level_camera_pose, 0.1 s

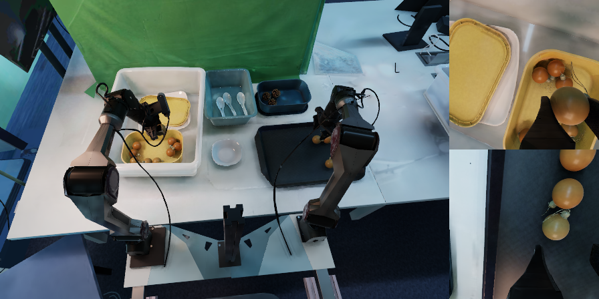R 389 809 559, 0 100 1, 27 1 -96, 51. L -243 714 514, 24 94 24, 34 15 -93, 36. Camera 893, 0 86 51, 100 1 0
R597702390500600501527501404051 L439678378524594524534515407036

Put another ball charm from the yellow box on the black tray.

L440678378524594524535515407025
